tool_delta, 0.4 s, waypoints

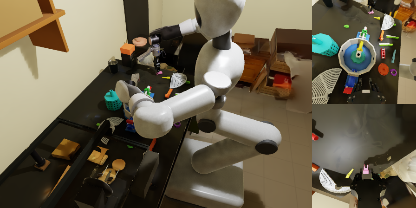R 4 931 1362, 4 100 2, -38 0 93, 34. L -91 855 823, 15 92 36, 99 -14 -5, 31. Camera 976, 0 69 72, 100 0 0

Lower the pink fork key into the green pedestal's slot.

R500499533500499501501 L500500500500500500501
